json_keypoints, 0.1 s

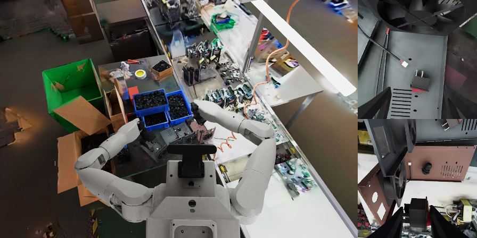R 635 -89 189, -1 -19 -98, 90 43 -9, 33. L 506 272 76, -29 -33 -90, -79 61 3, 66. Camera -175 23 1475, 55 3 -84, 3 -100 -2
{"right": {"points": [635.9, -66.9, 306.6, 611.1, -100.5, 191.0, 658.8, -78.0, 186.4]}, "left": {"points": [541.2, 311.9, 183.2, 471.7, 298.7, 77.1, 540.0, 245.9, 74.0]}}

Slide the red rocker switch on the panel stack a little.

{"right": {"points": [668.1, -54.9, 285.5, 654.8, -83.3, 169.2, 672.9, -75.1, 166.9]}, "left": {"points": [547.4, 304.2, 187.5, 476.8, 283.3, 83.1, 551.3, 238.2, 78.3]}}
